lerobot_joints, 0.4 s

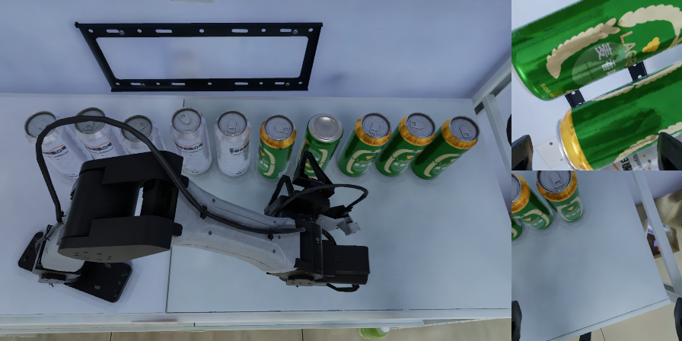R joints -12 77 97 -83 -7 -12, 278 -349 309, 47 2 -88, 4 -100 -1, 98. L joints -73 123 80 -42 -82 26, 272 -19 130, 95 27 -15, -23 31 -92, 80. Camera -22 -20 713, 42 11 -90, 33 -94 4
{"right_j1.pos": -12.1, "right_j2.pos": 77.2, "right_j3.pos": 97.2, "right_j4.pos": -83.1, "right_j5.pos": -6.6, "right_j6.pos": -12.4, "right_grip.pos": 100, "left_j1.pos": -73.5, "left_j2.pos": 122.6, "left_j3.pos": 80.2, "left_j4.pos": -42.4, "left_j5.pos": -81.6, "left_j6.pos": 26.3, "left_grip.pos": 81}

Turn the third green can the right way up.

{"right_j1.pos": -12.1, "right_j2.pos": 77.2, "right_j3.pos": 97.2, "right_j4.pos": -83.1, "right_j5.pos": -6.6, "right_j6.pos": -12.4, "right_grip.pos": 100, "left_j1.pos": -74.5, "left_j2.pos": 127.2, "left_j3.pos": 89.6, "left_j4.pos": -47.7, "left_j5.pos": -80.9, "left_j6.pos": -27.9, "left_grip.pos": 82}
